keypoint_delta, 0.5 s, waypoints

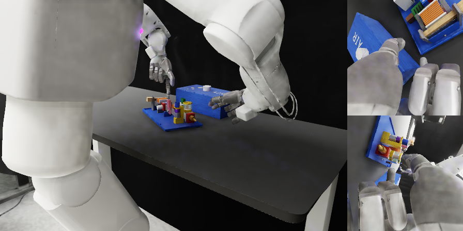R 128 256 924, -89 35 30, -44 -50 -74, 24, tips -41 -83 195, -38 -113 194, -19 -80 97, 0 -82 92, 20 -87 81. L -19 256 1212, 21 61 -76, -31 78 54, 45, tips -47 74 198, -45 127 199, -17 78 100, 1 80 93, 21 82 84. Camera 347, 0 30 95, 100 0 0

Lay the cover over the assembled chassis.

R500500500502502503498498497t500499500i500501500m500500500l500500500 L558415488462550616431596560t500501500i500499500r500500500
